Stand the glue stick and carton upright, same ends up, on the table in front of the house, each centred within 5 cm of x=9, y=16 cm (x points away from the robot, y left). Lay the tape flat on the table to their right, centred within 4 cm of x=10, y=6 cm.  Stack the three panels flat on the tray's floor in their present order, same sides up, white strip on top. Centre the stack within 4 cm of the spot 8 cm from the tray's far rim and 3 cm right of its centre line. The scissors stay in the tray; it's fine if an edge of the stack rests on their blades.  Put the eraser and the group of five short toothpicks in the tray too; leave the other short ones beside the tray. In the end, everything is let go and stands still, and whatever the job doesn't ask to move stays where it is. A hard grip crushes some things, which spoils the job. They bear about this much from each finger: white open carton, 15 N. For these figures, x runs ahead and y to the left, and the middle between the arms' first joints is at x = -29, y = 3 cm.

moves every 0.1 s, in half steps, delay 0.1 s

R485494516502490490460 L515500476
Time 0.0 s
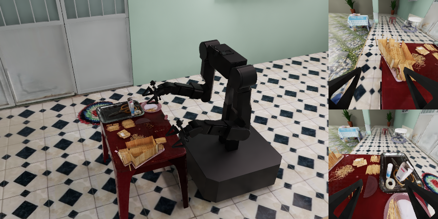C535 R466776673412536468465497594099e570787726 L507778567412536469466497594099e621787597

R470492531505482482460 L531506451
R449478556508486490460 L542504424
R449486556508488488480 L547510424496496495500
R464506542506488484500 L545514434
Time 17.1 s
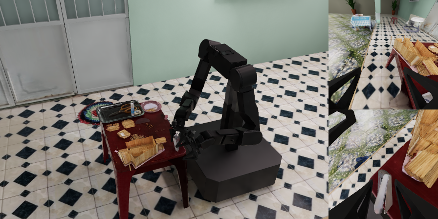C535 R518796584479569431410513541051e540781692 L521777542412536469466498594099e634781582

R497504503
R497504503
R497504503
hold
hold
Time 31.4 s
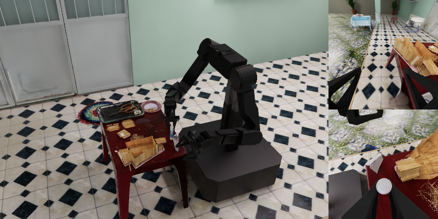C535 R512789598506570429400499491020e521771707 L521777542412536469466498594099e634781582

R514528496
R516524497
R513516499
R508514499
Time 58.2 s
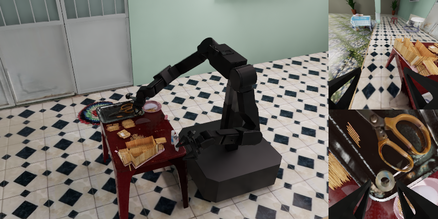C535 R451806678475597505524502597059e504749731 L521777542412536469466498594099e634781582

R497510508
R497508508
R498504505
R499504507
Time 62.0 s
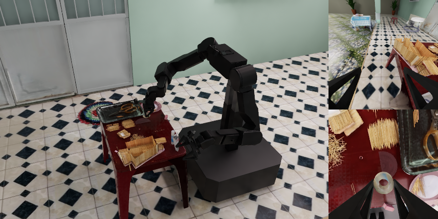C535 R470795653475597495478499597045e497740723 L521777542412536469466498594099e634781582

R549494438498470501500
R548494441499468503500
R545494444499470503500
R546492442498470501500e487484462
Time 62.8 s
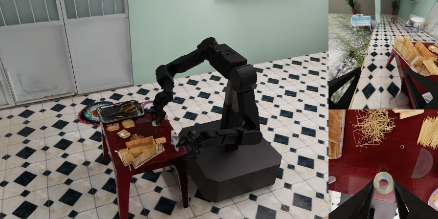C535 R486796632479597485444500583045e494739710 L521777542412536469466498594099e634781582

R549498449500472500500
R543500450499470503500
R541508455501468502500
R533510465501476502500
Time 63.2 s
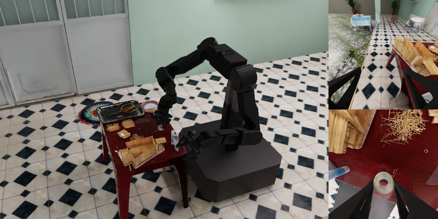C535 R496797622483597480428502569045e495740703 L521777542412536469466498594099e634781582

R517520479501490502500
R508528494
R509534500
R513534501
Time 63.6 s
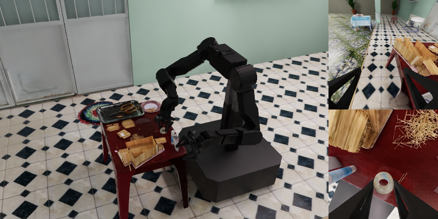C535 R499800617484596479424501565045e495741699 L521777542412536469466498594099e634781582

R513526499
R506516499
R506516499
R507518501
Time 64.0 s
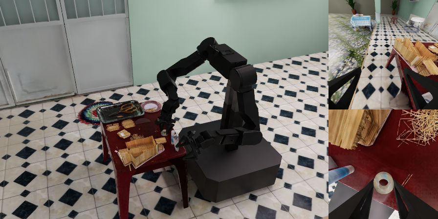C535 R500804617484596479424501565045e497744699 L521777542412536469466498594099e634781582

R508520503
R508522503
R505514502
R505510502
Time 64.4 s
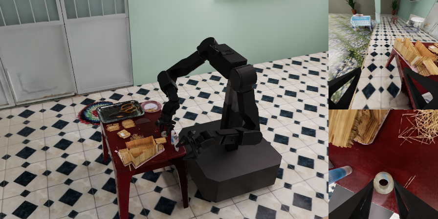C535 R501806617484596479424501565045e498745699 L521777542412536469466498594099e634781582

R504504500
R504504500
R504504500
R504504500
R504504500
R503504501
hold
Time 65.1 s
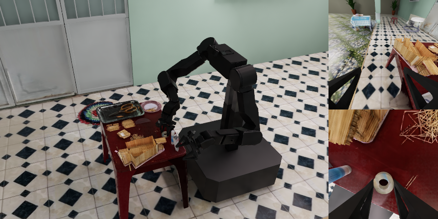C535 R501807617484597479423501564045e498745698 L521777542412536469466498594099e634781582

hold
hold
R501500502500498500516
R501500502500498500516
R499500503500500500511
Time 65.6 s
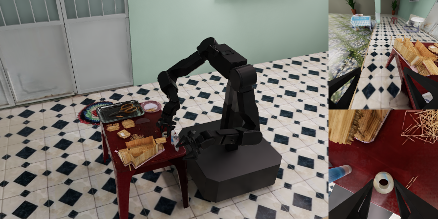C535 R501807617484597479423501563053e498745698 L521777542412536469466498594099e634781582

hold
hold
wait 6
R503474501500500500525
R503448503500500500525
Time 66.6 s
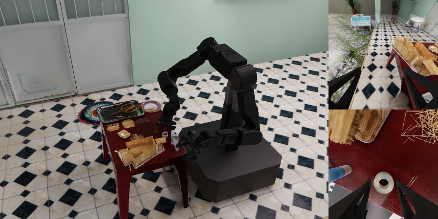C535 R501807617484597480423501564064e498745698 L521777542412536469466498594099e634781582

R484420503494498505515
R457406506489498509500
R430440516486500513500
R417470516484502514500
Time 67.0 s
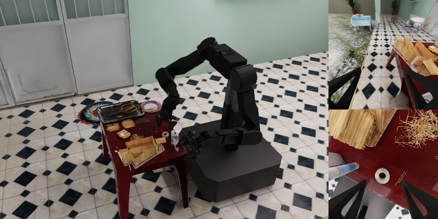C535 R498795618482595476421501562083e495739701 L521777542412536469466498594099e634781582

R417492520485504511500
R442498517492506506500
R438504524494508505500
R430504514488502508500
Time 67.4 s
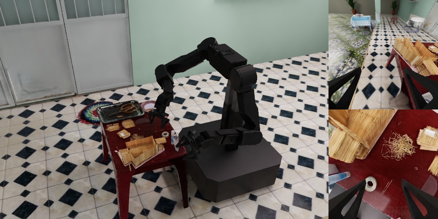C535 R487792618474590466420500560083e493737709 L521777542412536469466498594099e634781582

R410506525488508508500
R430506530495510504500
R437506526494508505500e507510530
R432502515488504508500e510512531
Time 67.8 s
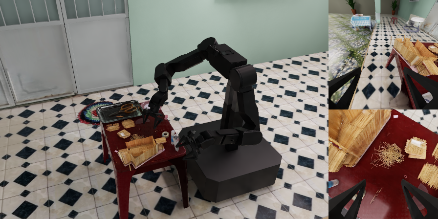C535 R475792620470586459420500560083e494737714 L521777542412536469466498594099e634781582

R409506528486508508500
R427506533494510507500
R427504533494510507500
R427502518488502508500
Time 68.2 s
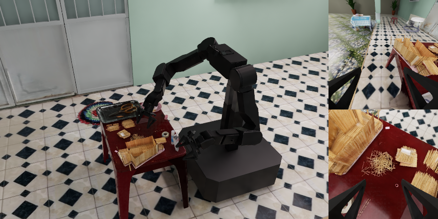C535 R464793621465580452419500559083e495738718 L521777542412536469466498594099e634781582

R408502529487508510500
R426504536494512505500
R430508534494508505500
R430508521488504508500
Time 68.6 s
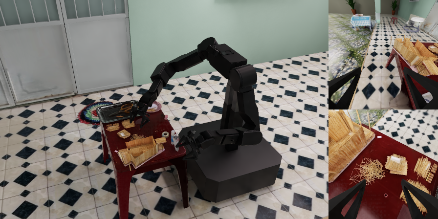C535 R453793622460573445419500558083e495738719 L521777542412536469466498594099e634781582

R420510527490508507500
R440508523494508505500
R459514516496508502500e505512496
R473518508
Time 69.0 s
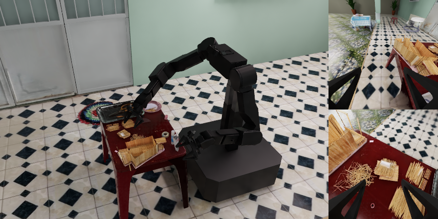C535 R443795625456568441419499559083e495738720 L521777542412536469466498594099e634781582

R476526506
R488526497497502499500
R490518493
R494512496
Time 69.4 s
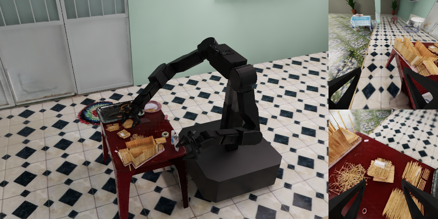C535 R439799627455567441420500560083e496739719 L521777542412536469466498594099e634781582

R496512495
R499514494
R501518493
R503518492
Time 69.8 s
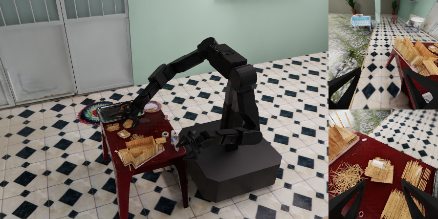C535 R438801627455567441421500561083e496740718 L521777542412536469466498594099e634781582

R501512493
R501506493
R503502492
R501502493
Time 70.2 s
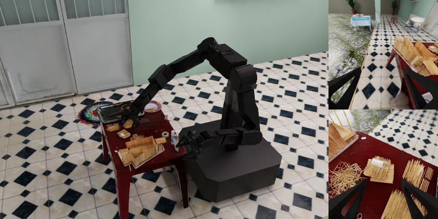C535 R438803627455567441421500561083e496741717 L521777542412536469466498594099e634781582

R503502492
R501502493
R503502492
R501502493
R503502492
R501502493
R503502492
R503502492
R503502492
R500510491
R500518489
R499516494
R498516496
R497514497
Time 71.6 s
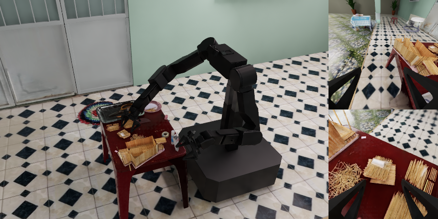C535 R438805626455567440421501561083e496742715 L521777542412536469466498594099e634781582

R498516495
R500518491
R501520493
R500518496
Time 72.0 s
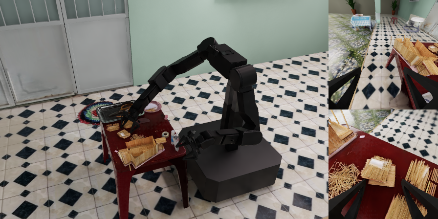C535 R437807625455566440421501561083e496742714 L521777542412536469466498594099e634781582

R501512497
R501506497
R503504497
R505504496
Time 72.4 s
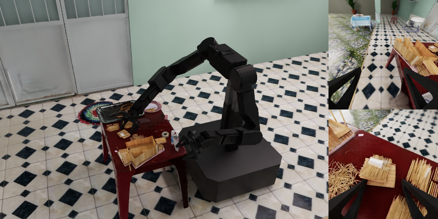C535 R436808625455567441421501561083e496742712 L521777542412536469466498594099e634781582

R503504497
R504504498
hold
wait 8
R502502499500500500472
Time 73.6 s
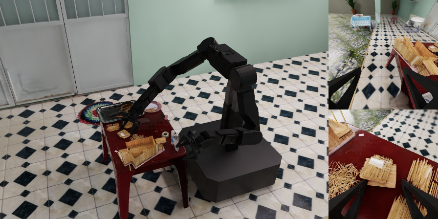C535 R437808625455567441421501561083e496743712 L521777542412536469466498594099e634781582

R502502499500500500472
R502502499500498500483
R502500499500498500493
R500500500500500500493
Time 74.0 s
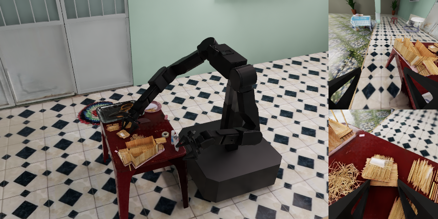C535 R437808625455566440421501561063e496743712 L521777542412536469466498594099e634781582

R500502500500500500492
R500500500
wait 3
R496476500
R493448499
R478416510500502500490
R460390523497504503490
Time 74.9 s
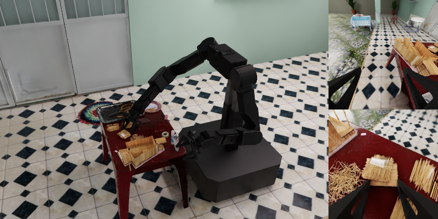C535 R439807624457569442420501560063e496742713 L521777542412536469466498594099e634781582

R432400557495512504490
R426430575494516505490
R439464583498516501490
R445478582500516500490
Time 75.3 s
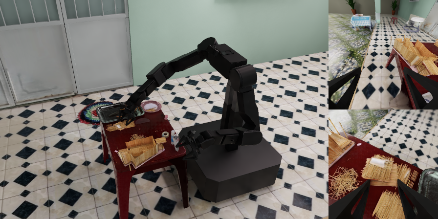C535 R431795631454568444423500564063e494736719 L521777542412536469466498594099e634781582

R440474582498516501490e505494540
R435476589500518500490e507494539
R447482572499516503490
R452488574501514502490
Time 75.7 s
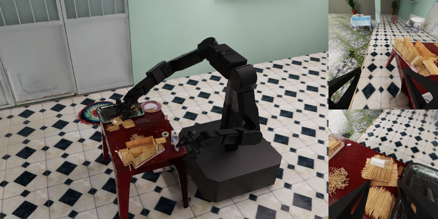C535 R425794641451569447427501569063e495736724 L521777542412536469466498594099e634781582

R450488580502514499490
R438482596502518499490
R444478580501516502490
R444474576499518503490
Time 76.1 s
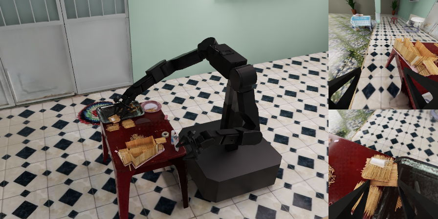C535 R420796652450571451431500572063e495735727 L521777542412536469466498594099e634781582

R443468572496516502490
R436466586498518501490
R443466578499516503490
R443466578497516503490
